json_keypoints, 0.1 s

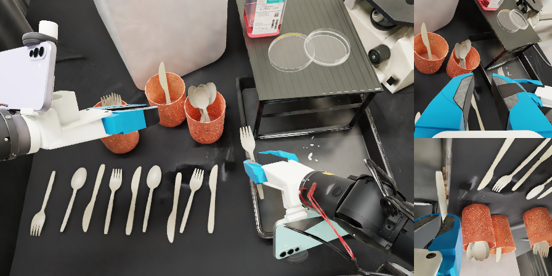R 255 -105 115, 55 31 -78, -25 95 21, 8. L 293 80 267, 47 -64 -60, -44 -77 47, 23. Camera 3 -7 715, 46 -1 -89, -7 -100 -3
{"right": {"points": [189.9, -142.0, 208.2, 258.8, -117.6, 112.1, 251.9, -91.5, 117.8]}, "left": {"points": [235.8, 157.0, 339.0, 283.2, 63.6, 276.7, 302.2, 96.5, 256.7]}}

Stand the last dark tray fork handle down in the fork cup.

{"right": {"points": [204.7, -115.0, 213.0, 289.6, -61.6, 146.3, 278.5, -44.0, 149.6]}, "left": {"points": [234.8, 153.3, 338.0, 280.3, 57.7, 277.4, 299.4, 90.3, 256.0]}}
